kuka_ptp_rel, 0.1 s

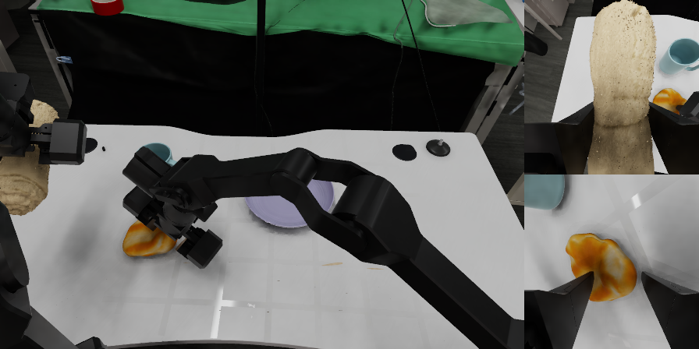R joints 56 150 116 -31 0 90, 328 236 31, 24 35 -91, -51 -75 -42, 55. L joints 25 87 71 -43 1 24, 343 411 248, 46 21 -86, 8 -98 -20, 45. Camera -106 77 668, 68 -4 -73, -6 -100 0

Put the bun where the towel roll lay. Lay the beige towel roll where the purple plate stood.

R: PTP_REL {A1 0.04, A2 -1.39, A3 -1.14, A4 -0.14, A5 0.01, A6 0.03}
R: GRIP(55.1)
L: GRIP(38.6)
